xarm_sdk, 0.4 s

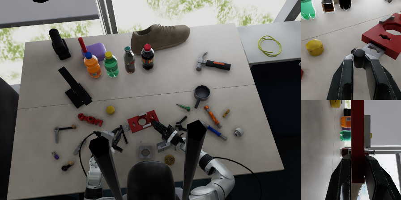R 340 -26 68, 69 73 -2, 1 1 100, 14. L 316 127 81, 84 -46 -27, -48 -88 2, 13. Camera -27 12 1047, 44 -3 -90, -8 -100 -1
right.set_servo_cartesian([340.1, -25.5, 67.9, 90.9, -0.3, 136.5])
right.set_gripper_position(145)
left.set_servo_cartesian([316.0, 127.1, 80.6, 175.1, -74.1, -23.7])
left.set_gripper_position(132)

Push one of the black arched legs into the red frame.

right.set_servo_cartesian([340.2, -25.5, 68.0, 90.8, -0.3, 136.6])
right.set_gripper_position(0)
left.set_servo_cartesian([318.8, 124.3, 81.6, 175.6, -74.1, -24.2])
left.set_gripper_position(0)
